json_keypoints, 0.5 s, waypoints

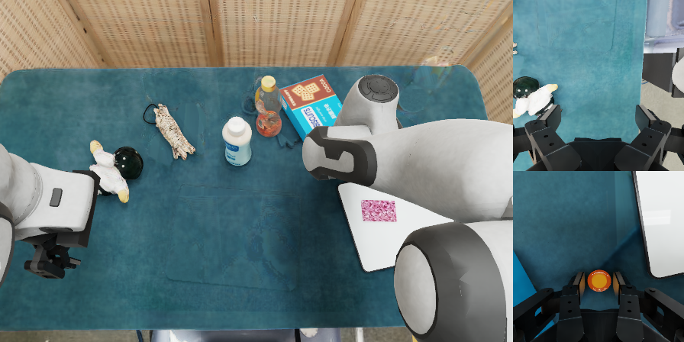R 573 -253 20, 0 -1 -100, -100 3 0, 35. L 329 244 304, -2 0 -100, -100 2 2, 85. Camera 218 -29 867, 36 -2 -93, -1 -100 2
{"right": {"points": [573.0, -252.8, 140.1, 600.7, -254.2, 20.2, 545.9, -252.8, 20.1]}, "left": {"points": [331.5, 244.0, 424.0, 276.5, 245.6, 305.1, 381.4, 243.1, 302.9]}}

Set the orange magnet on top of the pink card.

{"right": {"points": [569.5, -255.4, 164.6, 578.6, -256.3, 44.6, 558.6, -255.8, 44.7]}, "left": {"points": [331.5, 244.0, 423.9, 276.4, 245.6, 305.1, 381.4, 243.1, 302.8]}}
